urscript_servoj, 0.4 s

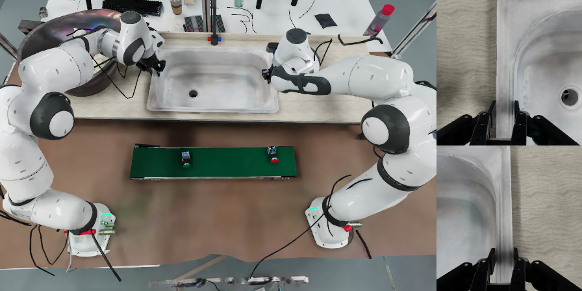R joints 18 10 4 -119 -12 142 33, 598 -311 217, 26 -2 -96, -5 -100 1, 31. L joints -17 25 -8 -96 9 128 -26, 654 261 218, 16 0 -99, -5 -100 0, 30. Camera -158 -7 1126, 42 -3 -91, -3 -100 2
servoj([0.3101, 0.1746, 0.0715, -2.0716, -0.2176, 2.4741, 0.5753]) # right
rq_move(166) # right
servoj([-0.2882, 0.4293, -0.1446, -1.6725, 0.1490, 2.2360, -0.4503]) # left
rq_move(168) # left

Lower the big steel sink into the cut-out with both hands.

servoj([0.3096, 0.1828, 0.0711, -2.0776, -0.2195, 2.4921, 0.5784]) # right
rq_move(254) # right
servoj([-0.2881, 0.4301, -0.1445, -1.6864, 0.1496, 2.2546, -0.4535]) # left
rq_move(254) # left
